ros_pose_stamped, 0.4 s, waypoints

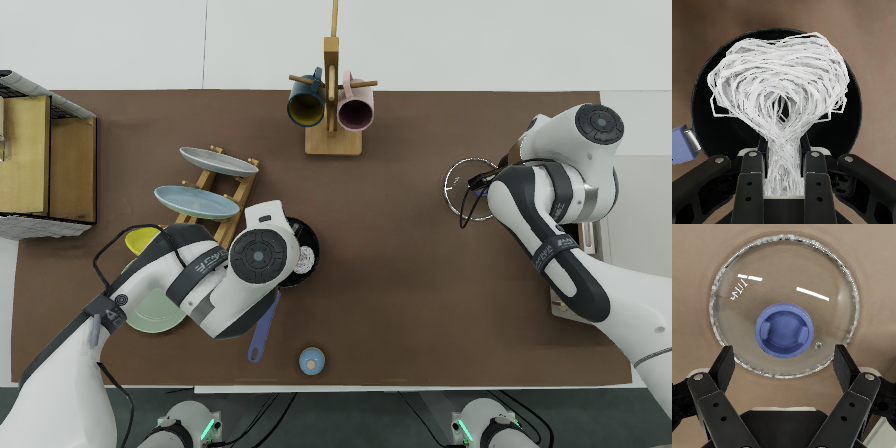R 642 -384 85, -1 0 -100, 26 -97 0, 82. L 478 113 128, 5 5 -100, 86 -52 2, 25. Camera 453 -2 879, 11 0 -99, -1 -100 0
right_pose: {position: {x: 0.6420, y: -0.3844, z: 0.0846}, orientation: {x: -0.991, y: -0.132, z: 0.003, w: 0.001}}
right_gripper: {position: 0.0824}
left_pose: {position: {x: 0.4781, y: 0.1128, z: 0.1283}, orientation: {x: -0.870, y: -0.492, z: -0.037, w: 0.011}}
left_gripper: {position: 0.0253}

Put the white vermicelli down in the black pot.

right_pose: {position: {x: 0.6418, y: -0.3843, z: 0.0844}, orientation: {x: -0.991, y: -0.132, z: 0.004, w: 0.000}}
right_gripper: {position: 0.0818}
left_pose: {position: {x: 0.4747, y: 0.1137, z: 0.0875}, orientation: {x: -0.870, y: -0.491, z: -0.039, w: 0.017}}
left_gripper: {position: 0.0257}
